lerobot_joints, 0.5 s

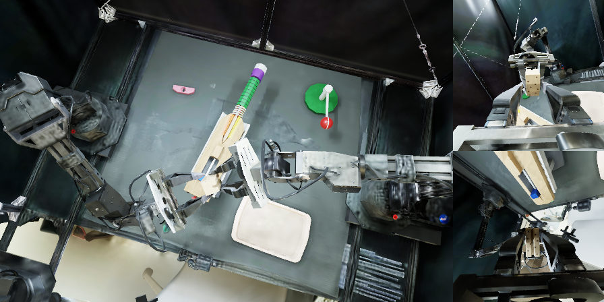R joints 10 -6 20 9 27 136, -105 11 254, -21 72 -66, -71 -57 -40, 28. L joints -44 18 29 110 91 -113, -126 32 265, 51 -82 26, -71 -57 -41, 42. Camera -204 -40 936, 24 7 -97, 26 -97 0
{"right_j1.pos": 9.7, "right_j2.pos": -5.8, "right_j3.pos": 19.5, "right_j4.pos": 9.2, "right_j5.pos": 26.6, "right_j6.pos": 136.0, "right_grip.pos": 46, "left_j1.pos": -43.6, "left_j2.pos": 18.2, "left_j3.pos": 28.5, "left_j4.pos": 110.2, "left_j5.pos": 91.0, "left_j6.pos": -113.2, "left_grip.pos": 67}

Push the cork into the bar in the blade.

{"right_j1.pos": 10.3, "right_j2.pos": -6.1, "right_j3.pos": 18.4, "right_j4.pos": 8.6, "right_j5.pos": 25.7, "right_j6.pos": 136.3, "right_grip.pos": 0, "left_j1.pos": -43.6, "left_j2.pos": 18.4, "left_j3.pos": 28.3, "left_j4.pos": 110.2, "left_j5.pos": 91.0, "left_j6.pos": -113.2, "left_grip.pos": 0}
